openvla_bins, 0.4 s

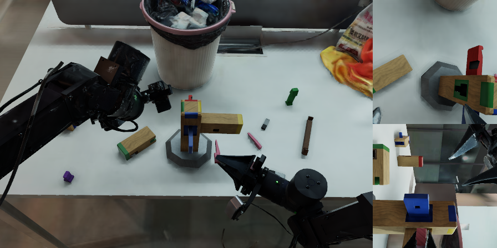R 79 81 647, -86 -43 28, 5 -61 -79, 7. L -96 -33 634, 15 3 99, 94 -32 -14, 71. Camera 716, 2 -58 -81

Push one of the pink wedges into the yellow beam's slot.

129 127 130 130 129 126 0 164 126 125 145 115 155 208
